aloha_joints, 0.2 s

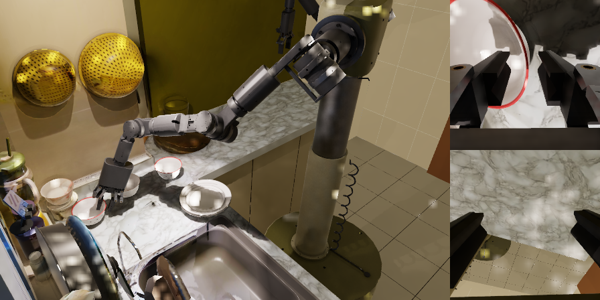R joints -39 54 77 -101 55 138 26, 466 -424 332, 2 0 -100, -1 -100 0, 78. L joints -128 -65 124 -39 -21 53 38, 658 701 54, 30 28 -91, -67 -62 -41, 28. Torso joints 340. Base. Head 51 50. Camera -215 1301 963, 43 -71 -56, -86 -52 0
[-2.233, -1.134, 2.161, -0.678, -0.371, 0.924, 0.659, 0.36, -0.676, 0.935, 1.340, -1.759, 0.965, 2.409, 0.462, 1.00, 0.340, 0.000, 0.000, 0.000, 0.895, 0.879]

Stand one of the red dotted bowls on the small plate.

[-2.233, -1.133, 2.161, -0.681, -0.374, 0.924, 0.666, 0.00, -0.676, 0.935, 1.340, -1.759, 0.965, 2.409, 0.462, 1.00, 0.340, 0.000, 0.000, -0.001, 0.893, 0.879]
